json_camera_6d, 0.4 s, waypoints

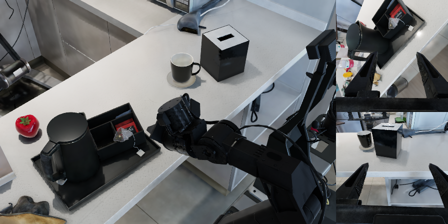R 507 -150 1271, -73 -45 51, 68 -48 55, 101. L -19 58 947, -41 -4 91, 82 43 39, 64. Camera 972, 0 -70 -71
{"right": {"position": [0.507, -0.150, 1.271], "rotation": [0.000, -0.751, -0.661, 0.685, -0.481, 0.547], "gripper": 0.101}, "left": {"position": [-0.019, 0.058, 0.947], "rotation": [0.409, -0.902, 0.141, 0.815, 0.430, 0.388], "gripper": 0.064}}

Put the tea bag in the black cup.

{"right": {"position": [0.507, -0.150, 1.271], "rotation": [0.000, -0.751, -0.661, 0.686, -0.481, 0.546], "gripper": 0.101}, "left": {"position": [-0.097, 0.032, 1.028], "rotation": [0.660, -0.723, 0.204, 0.740, 0.673, -0.010], "gripper": 0.062}}
